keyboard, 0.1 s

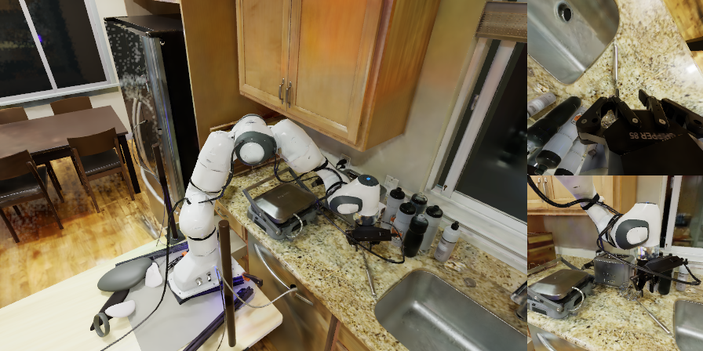R 400 904 853, 14 99 3, -98 13 12, 45. Camera 1060, 0 55 84, 100 0 0

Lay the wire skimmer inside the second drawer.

> d2 f2 s2
